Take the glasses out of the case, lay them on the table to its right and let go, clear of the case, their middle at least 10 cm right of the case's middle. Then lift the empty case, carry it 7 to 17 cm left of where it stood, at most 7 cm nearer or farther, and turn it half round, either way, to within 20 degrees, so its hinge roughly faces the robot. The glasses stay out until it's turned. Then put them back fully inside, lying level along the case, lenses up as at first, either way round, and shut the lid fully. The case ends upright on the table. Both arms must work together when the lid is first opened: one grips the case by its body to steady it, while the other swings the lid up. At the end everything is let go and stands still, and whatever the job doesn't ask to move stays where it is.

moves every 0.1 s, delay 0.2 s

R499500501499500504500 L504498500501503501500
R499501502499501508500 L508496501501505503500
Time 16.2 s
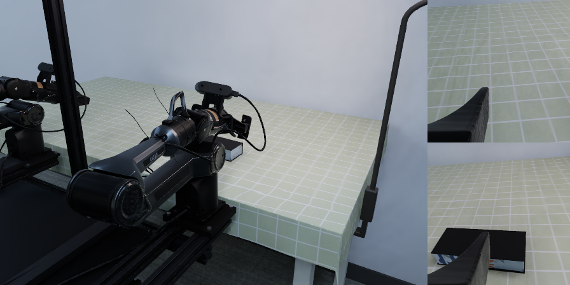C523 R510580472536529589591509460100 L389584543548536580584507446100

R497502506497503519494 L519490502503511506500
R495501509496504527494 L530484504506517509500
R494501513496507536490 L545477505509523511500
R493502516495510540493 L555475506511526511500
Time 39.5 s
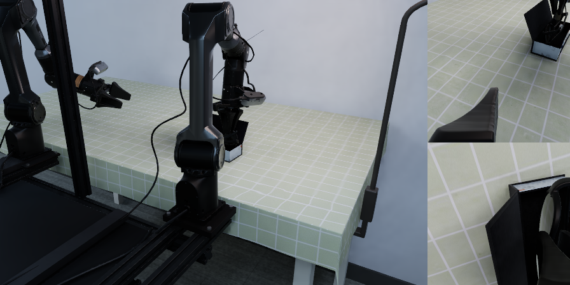C523 R510600500491599489430486429009 L430587538593536492492500400085

hold
hold
hold
hold
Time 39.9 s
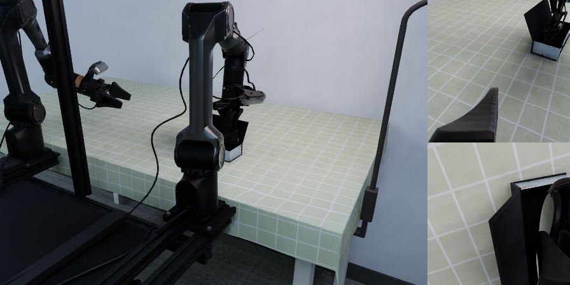C523 R510599501492599490431487429009 L430587538593536492492500400085

R499498498
R498495497501500500500
R496492493505499500500
R495491490508499500500
R496494488517497499500
R499497491525496499500
R506500490529495498500
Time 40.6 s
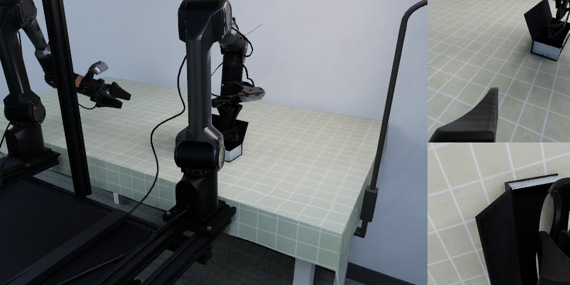C523 R509596498493600496431492428009 L430587538593536492492500400085

R512500490530495498500
R523501484522497497500
R532501480516498497500
R543502478512500495500
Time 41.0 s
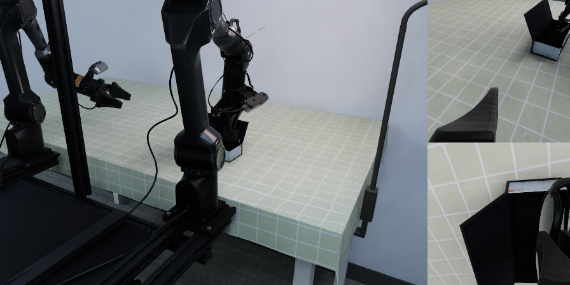C523 R511595492493596526435515426009 L430587538593536492492500400085

R550502478511502493500
R555502480512503490500
R557502481513504488500
R554503483512504488500
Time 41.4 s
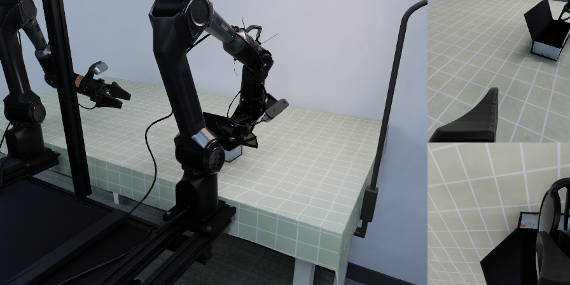C523 R526595484498593538434528430009 L430587538593536492492500400085

R551506484511504490500
R540516487508503493500
R531525489505503495500
R519531492502502497500
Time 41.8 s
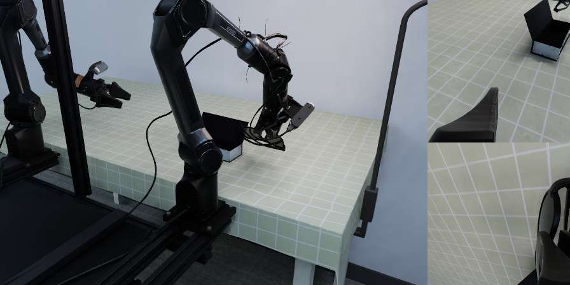C523 R540594480509587549436542436009 L430587538593536492492500400085

R512532494501502498500
R507528495
R504523496
R503517496
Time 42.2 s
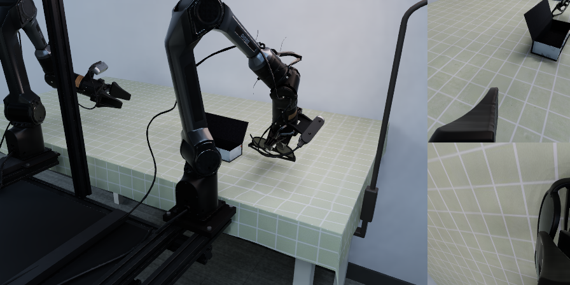C523 R546603479511584553437547438009 L430587538593536492492500400085

R503514496
R502511496
R501509496
R501508495
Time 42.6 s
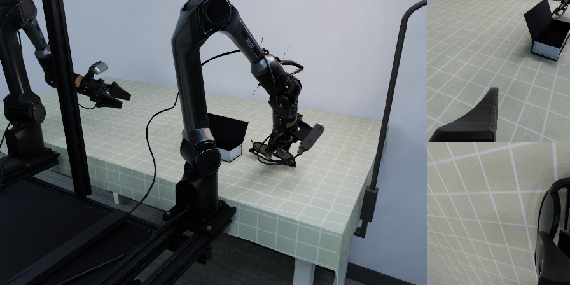C523 R546606479512584554437548439009 L430587538593536492492500400085

R500508495
R500508495498502501514
R500507495498502501509
R501506496498502500505
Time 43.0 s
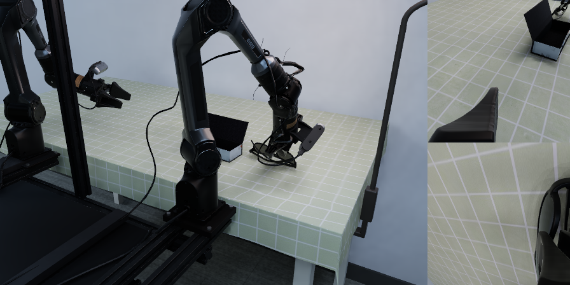C523 R546606479512584553437548439013 L430587538593536492492500400085

R501504498
R500500498
R499497498
R498493496499500501500
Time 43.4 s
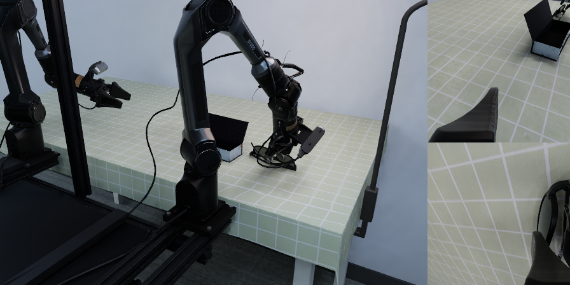C523 R547608478513584552436547439019 L430587538593536492492500400085

R497488494498499500500
R497486497490499501500
R498485503484499502500
R499486508474499504500
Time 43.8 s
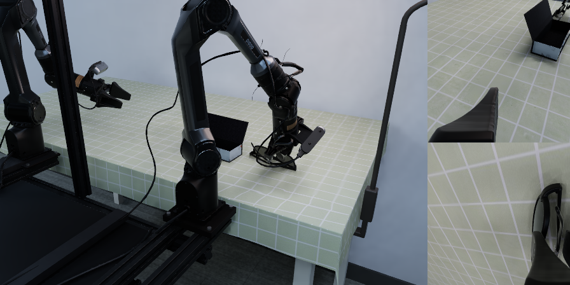C523 R546607476513586549435545439019 L430587538593536492492500400085

R498488509467500505500
R498492506470501504500
R498496501475502503500
R499497498486501501500
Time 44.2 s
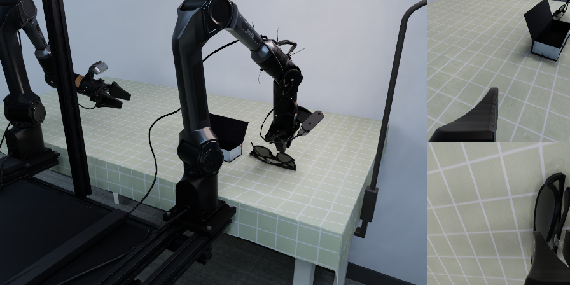C523 R546603479509596525434525429019 L430587538593536492492500400085

R499497498493500501500
R500497498497500500500
R500497499
R501497500
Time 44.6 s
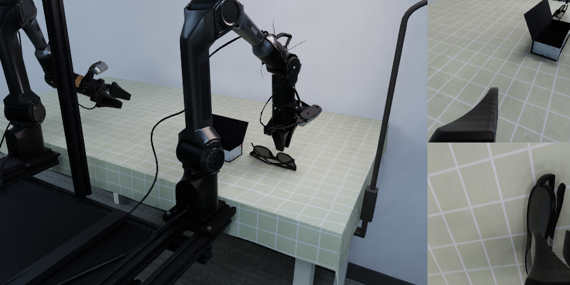C523 R546603479507599510433512427019 L430587538593536492492500400085

R501497500
R500498500
hold
hold
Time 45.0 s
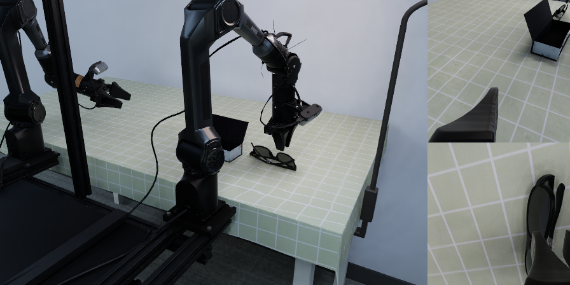C523 R546602479507599510433512427019 L430587538593536492492500400085

hold
hold
R499502499498500501516
R497504499496500503516
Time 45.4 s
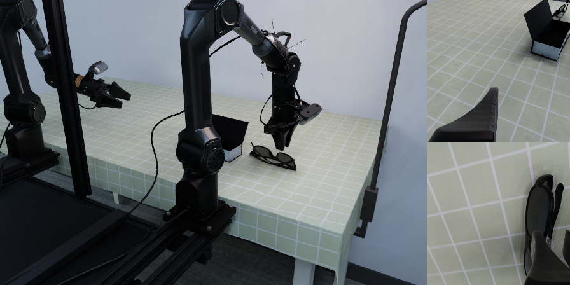C523 R546602479507599509433511426019 L430587538593536492492500400085

R496510498494500505509
R495515497493500506500
R494516496495500505500
R495514495497500503500
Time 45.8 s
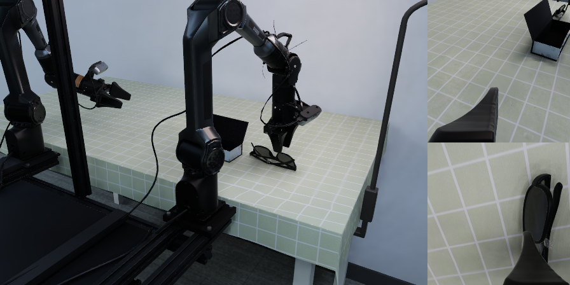C523 R545604479504600505433506426034 L430587538593536492492500400085

R494508493
R492506491
R490503489
R490500489
